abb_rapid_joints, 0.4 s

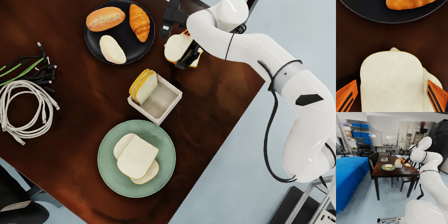R joints -21 -68 -136 17 -55 -47, 863 -249 25, 34 13 -93, 32 -95 -1, 114. Camera 558 249 1429, 15 -20 -97, -81 -58 0
MoveAbsJ [-21.2,-67.6,-136.5,16.8,-54.6,-47.0], vmax, fine, tool0;
g_MoveTo 113.7;

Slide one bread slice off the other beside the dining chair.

MoveAbsJ [-21.0,-67.7,-136.1,16.5,-54.0,-46.8], vmax, fine, tool0;
g_MoveTo 93.8;
